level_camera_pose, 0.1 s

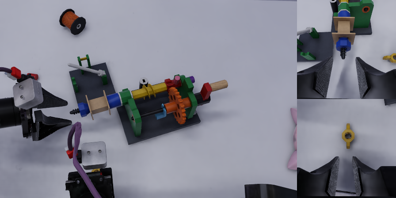R -80 659 127, -11 70 71, 99 2 13, 23. L -154 603 284, 91 26 32, 32 5 -95, 42. Camera 706, 5 88 47, 100 -5 0
R480665282489570571599502513023 L462651321591526532532505405042

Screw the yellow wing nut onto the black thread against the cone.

R480669285491571570599500513023 L462651321591526532532504405042
